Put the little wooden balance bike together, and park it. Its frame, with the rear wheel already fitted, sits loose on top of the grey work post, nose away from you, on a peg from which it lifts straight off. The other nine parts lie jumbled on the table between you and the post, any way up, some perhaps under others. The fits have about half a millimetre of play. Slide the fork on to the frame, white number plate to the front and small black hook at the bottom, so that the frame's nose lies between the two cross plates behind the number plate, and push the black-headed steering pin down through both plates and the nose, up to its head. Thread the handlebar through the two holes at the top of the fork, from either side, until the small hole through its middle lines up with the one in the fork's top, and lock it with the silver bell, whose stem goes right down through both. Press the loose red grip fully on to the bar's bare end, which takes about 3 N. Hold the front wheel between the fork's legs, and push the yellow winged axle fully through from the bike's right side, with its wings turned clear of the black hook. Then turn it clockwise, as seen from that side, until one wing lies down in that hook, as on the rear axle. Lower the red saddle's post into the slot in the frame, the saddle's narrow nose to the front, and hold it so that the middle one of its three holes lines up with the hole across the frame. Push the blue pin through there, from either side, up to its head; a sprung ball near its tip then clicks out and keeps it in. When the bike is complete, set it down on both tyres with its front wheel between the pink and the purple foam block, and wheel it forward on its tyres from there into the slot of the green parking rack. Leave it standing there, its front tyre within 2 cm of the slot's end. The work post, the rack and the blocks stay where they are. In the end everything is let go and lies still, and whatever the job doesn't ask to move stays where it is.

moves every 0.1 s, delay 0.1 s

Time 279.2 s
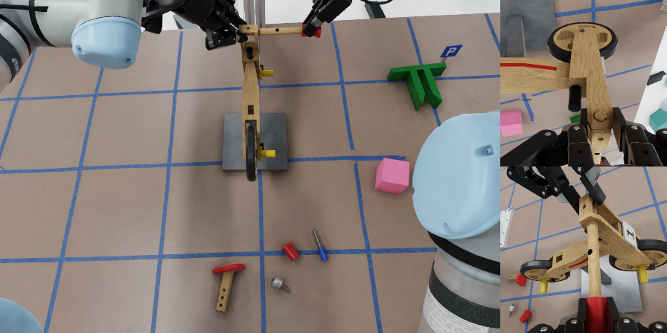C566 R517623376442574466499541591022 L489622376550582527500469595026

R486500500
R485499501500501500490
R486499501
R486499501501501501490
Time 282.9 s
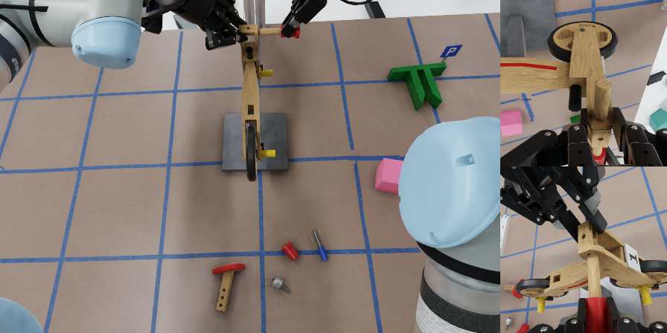C566 R508623376442575467501541591022 L489622376550582527500469595026

R495500500499506498490
R496500500499506499490
R495500500499503501490
R495500499499498503490
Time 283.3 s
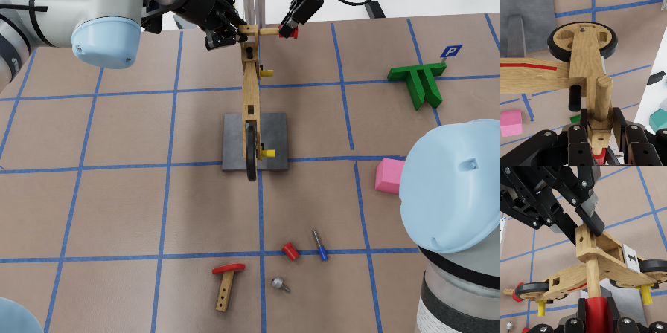C566 R507623376442575469505542591022 L488622376550582527500469595026

R494499498498494505490
R495500498498493504490
R496500498498496503490
R496500499498500501490
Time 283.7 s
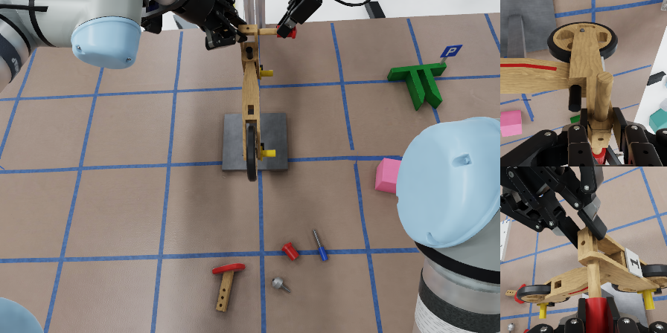C566 R506623375441573466501543590022 L488622376550582527500469595026

R495500499498505499490
R495500500498508497490
R495500500499508497490
R500500500500500500490
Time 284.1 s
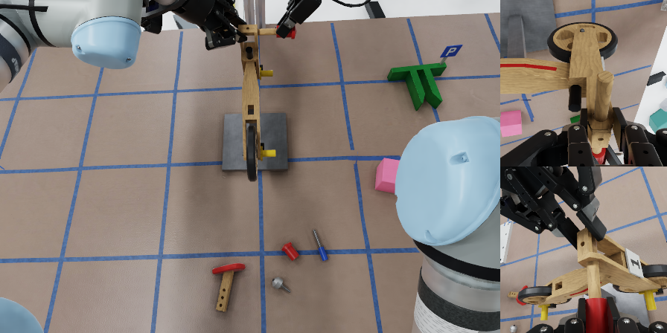C566 R505623375440573467505544589022 L488622376550582527500469595026

R500500500500500500490
hold
hold
hold
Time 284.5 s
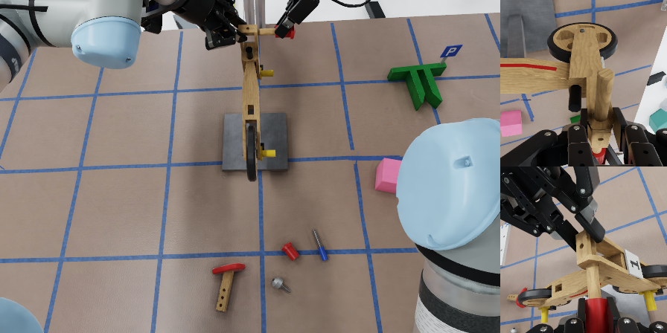C566 R505623375440573467505544590022 L488622376550582527500469595026

hold
R500500500503499500490
R499500501505499499490
R499500501505499499490
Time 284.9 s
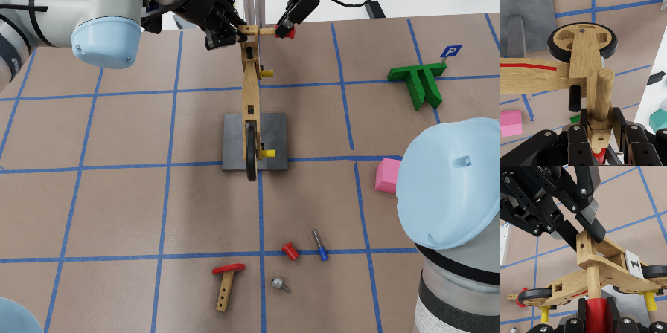C566 R505623375440573467504544590022 L488622376550582527500469595026

R498499500504498500490
R497499500502497503490
R497498499501496505490
R496498498500496506490
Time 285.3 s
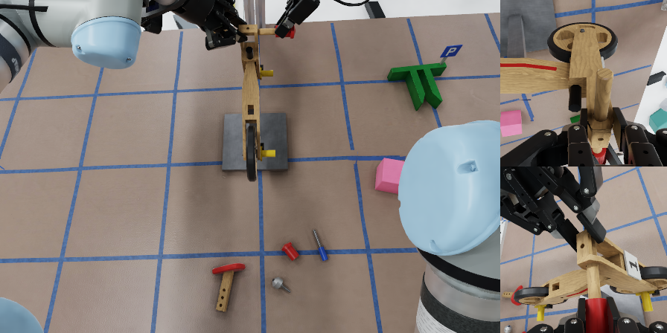C566 R505623375441574468502541591022 L488622376550582527500469595026

R496498499499497505490
R496498499499499502490
R497499499
R497499499
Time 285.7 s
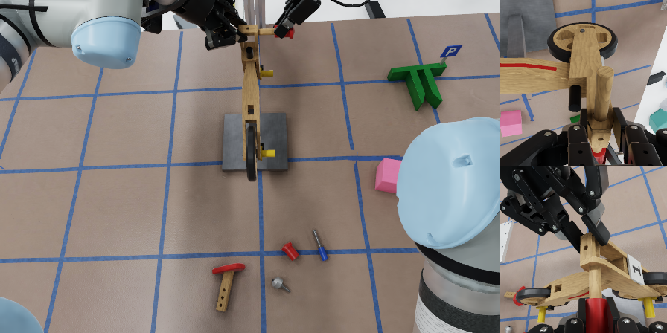C566 R504623375439572466499541591022 L488622376550582527500469595026

R497499499
R497499499
R498499499
R498499499
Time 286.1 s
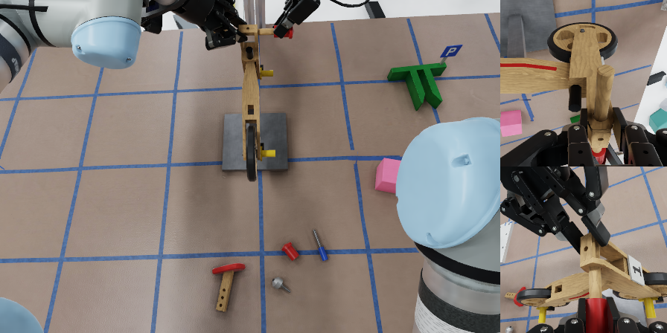C566 R504622375439572467499542591022 L488622376550582527500469595026

R498499499
R498499499
R497499499
R496499499
R496499499
R496499499
R497499499
R497499499
R497499500
R497499500
R497499499
R498499499
R498499499
hold
L500501500500500500523
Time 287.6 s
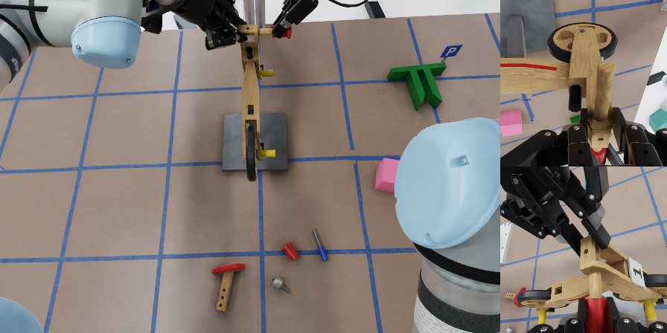C566 R503622375439572466499542591022 L488622376550582527500469595026

L500501500500500500523
L500501500500500500523
L500501500500500500523
L500501500500500500516
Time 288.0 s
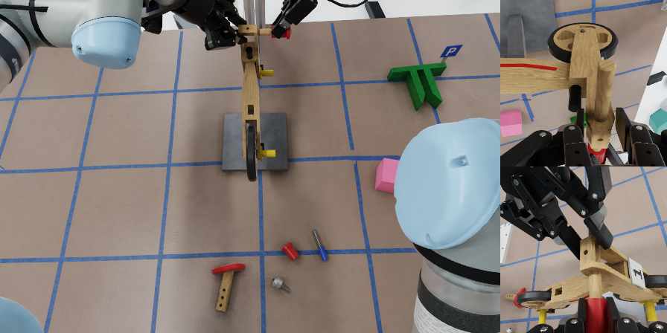C566 R503622375439572466499542591022 L488622376550582527500469595049

hold
L497495498
L494491497
L483473491
L473455486
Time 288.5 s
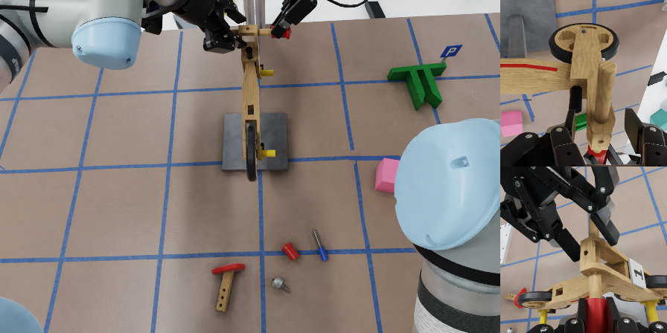C566 R503622375439572466499542591022 L488622375550582526500469595049

L475458487
L481466490
L488478494
L494487497
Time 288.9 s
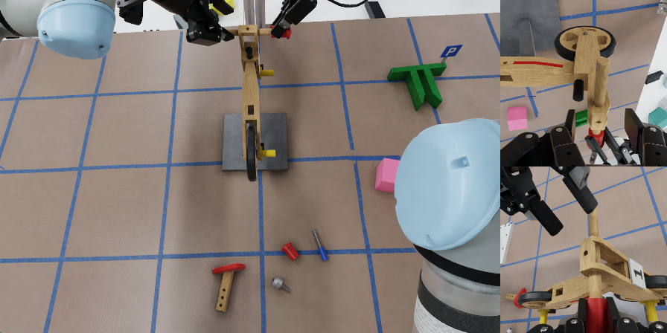C566 R503622375439572467499542591022 L482613372550582526500470595049

L497491499
L498494500
L499497500
hold
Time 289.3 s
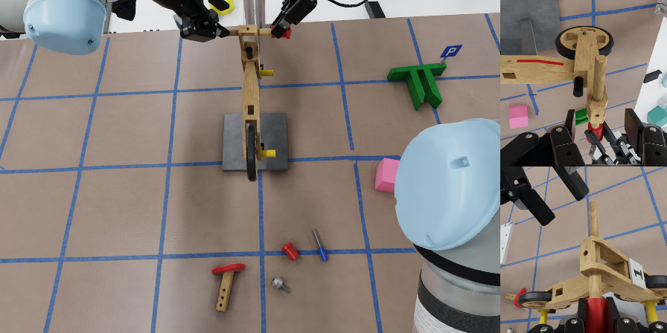C566 R503622375439572467499542591022 L481611372550582527500469595049

hold
L501502501
L501502501
L501502501
L501502500
L501502500
L501502500
L501502500
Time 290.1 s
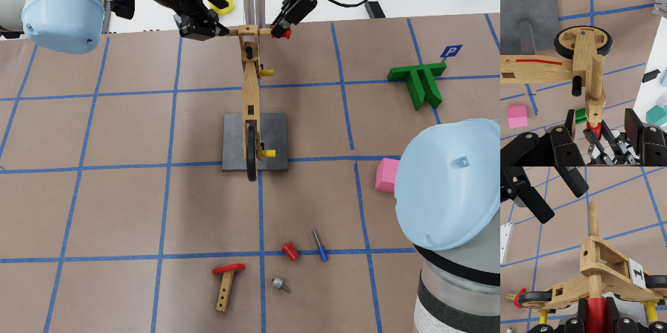C566 R503622375439572467499542591022 L482611372550582527500469595049

hold
hold
hold
hold
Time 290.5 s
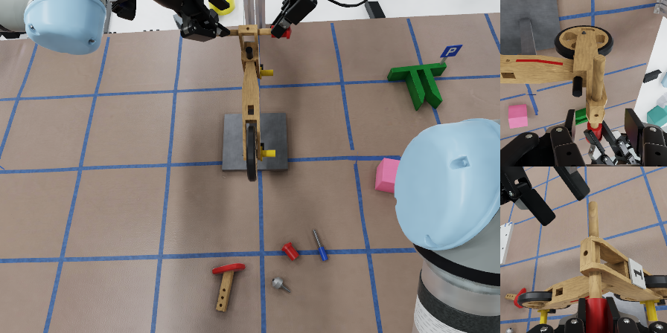C566 R503622375439572467499542591022 L482611372550582527500469595049

hold
L500500498499499500500
L501501494497497499500
L502504487495494499500
L504506478491490498500
L506509469488486497500
L508512460484481496500
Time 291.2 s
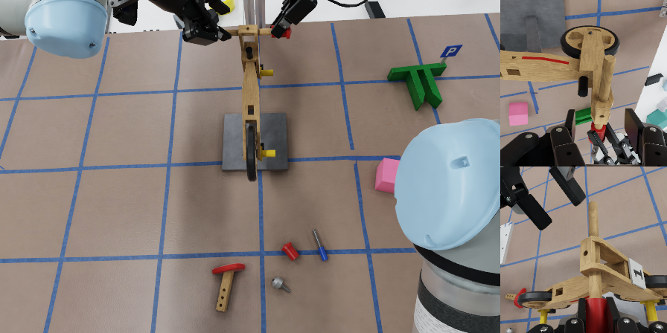C566 R503622375439572467499542591022 L482613369550583525494474596049

L509515452481478496500
L509518444478474495500
L509521438476471495500
L509523433475469496500
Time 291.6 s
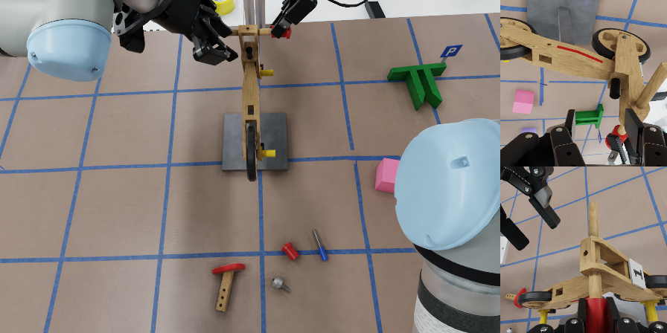C566 R503622375439572467499542591022 L485617357548585521475491596049

L508526429474467496500
L507527426473466497500
L506529424473465497500
L504530424474464498500
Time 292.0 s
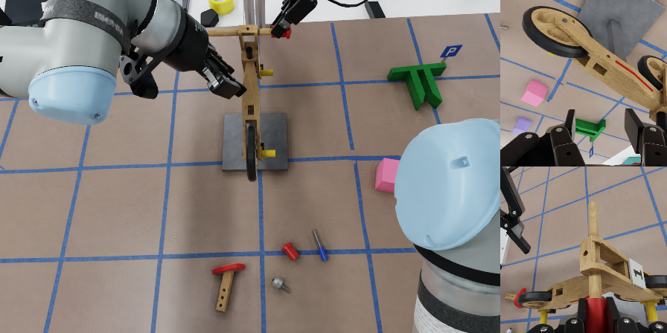C566 R503622375439572467499542591022 L487623340546587515449512585049

L503530425474465499500
L501530428476466500500
L500529432477468500500
L499527437479471501500
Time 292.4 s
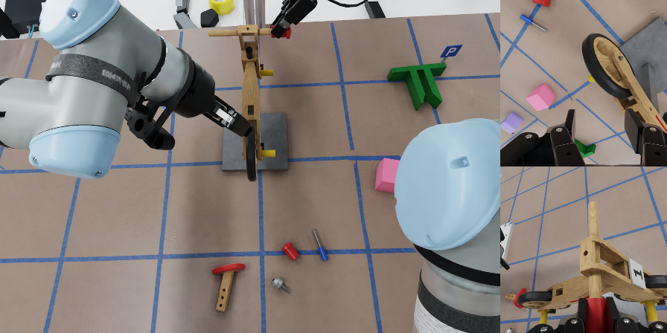C566 R503622375439572467499542591022 L487630323544590509428529563049

L498525443482474501500
L498522451485477501500
L498518460488481501500
L498513471491486501500
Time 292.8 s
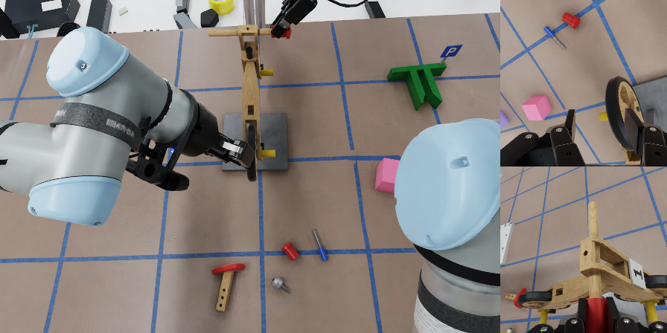C566 R503622375439572467499542591022 L487636310541591505416536541049

L499508481494491500500
L499504489497495500500
L500502494
L500501496
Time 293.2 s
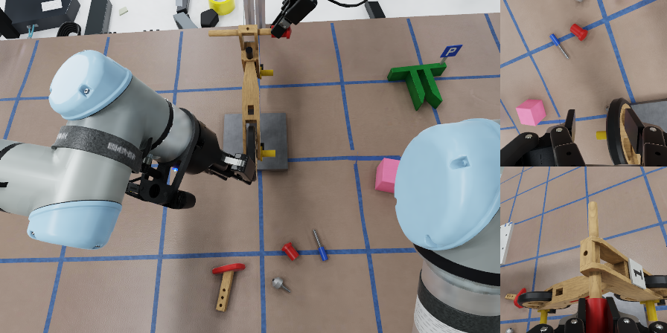C566 R503622375439572467499542591022 L487638306541591503413537533049

L500500498
hold
L500500499
L502503498498498500500
L504507496496495501500
L507513493494491501500
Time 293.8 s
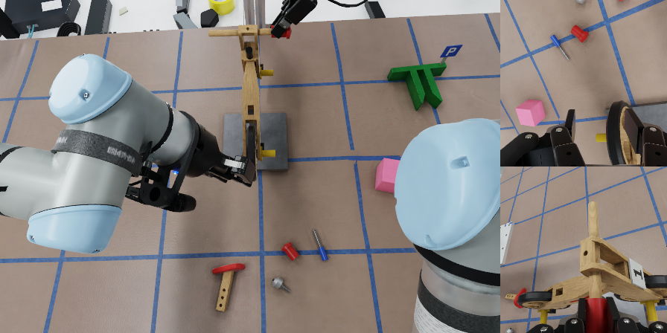C566 R503622375439572467499542591022 L487639305541591503413538532049

L509519490491488502500
L511525487489484502500
L513530484487480503500
L515535480486477503500
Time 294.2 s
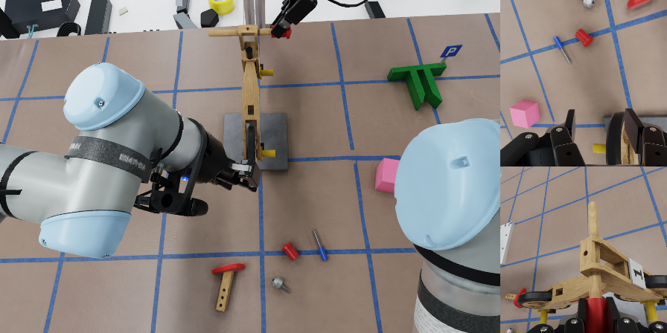C566 R503622375439572467499542591022 L489643302539592501410538519049

L516539477484474504500
L517542474483472505500
L517544471483470505500
L517546469482469506500
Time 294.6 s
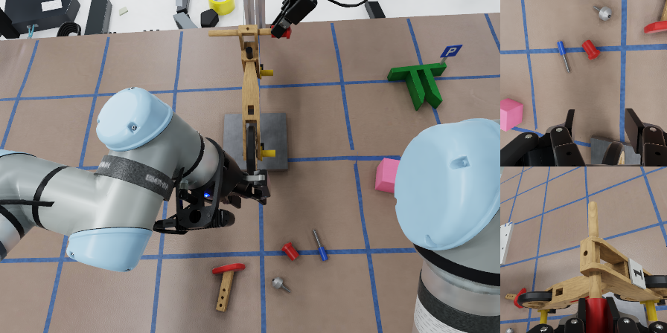C566 R503622375439572467499542591022 L493652296537593497407536494049

L516546466482468507500
L515547465482467508500
L514546463483467508500
L512545462484467509500
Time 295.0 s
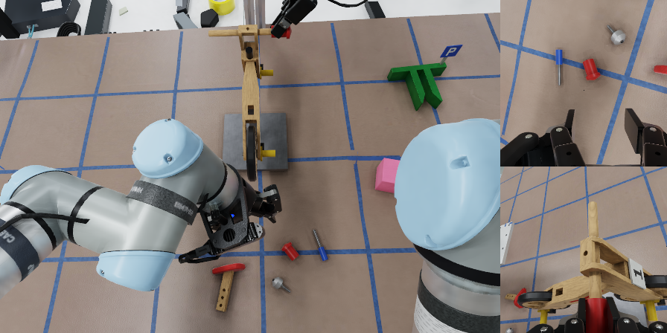C566 R503622375439572467499542591022 L497663288533594492411528464049

L511544462485467509500
L509542463486468509500
L508539464487470509500
L506536466488472509500
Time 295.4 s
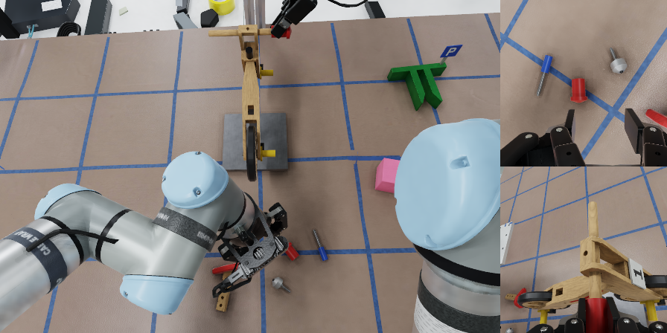C566 R503622375439572467499542591022 L500673279528595489423516438049

L505533468489475508500
L503529472491478508500
L502525476493481507500
L501520480494485505500
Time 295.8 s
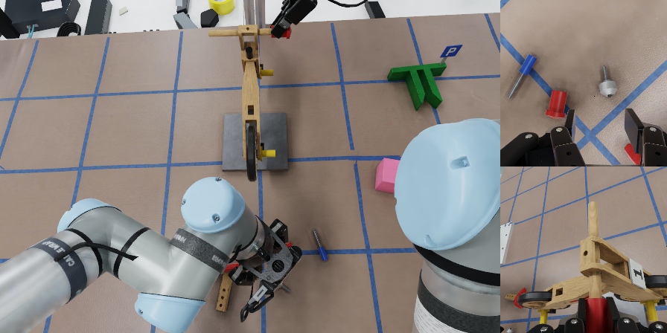C566 R503622375439572467499542591022 L501681272525596486437505423049

L501514486496489504500
L501509491497493502500
L500506495498496502500
L500504498
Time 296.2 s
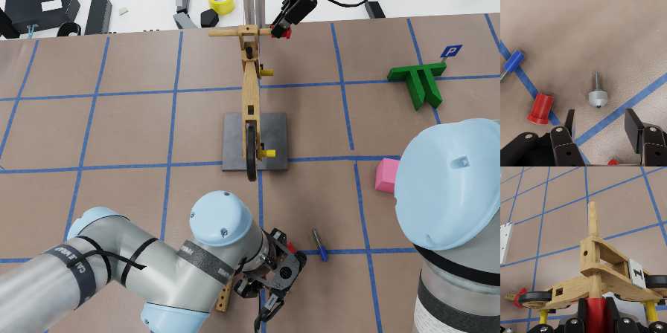C566 R503622375439572467499542591022 L501684268523596485443501418049

L500502499
hold
hold
hold
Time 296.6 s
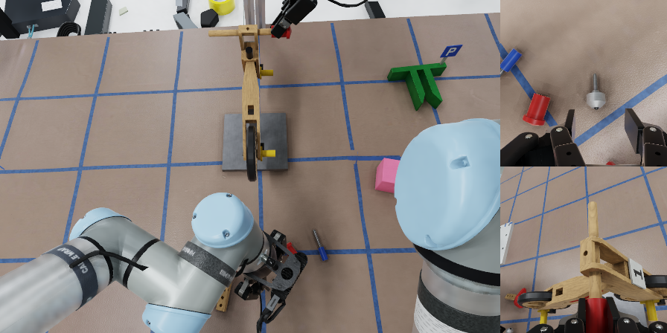C566 R503622375439572467499542591022 L501684268522596485444500417049

hold
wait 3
L501506499500500499491
L502512498500500500491
L504517498500500500491
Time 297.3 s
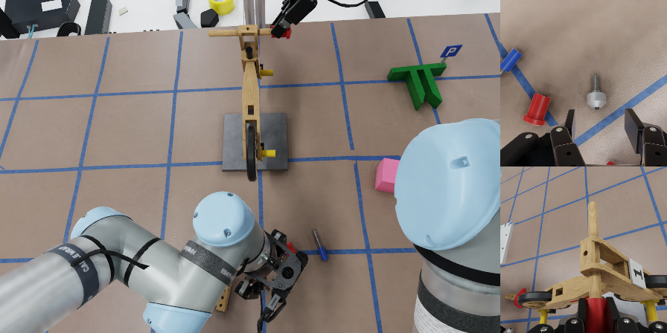C566 R503622375439572467499542591022 L501685268523596485444500417049

L503517497
L504519496
L504520496
L504522496
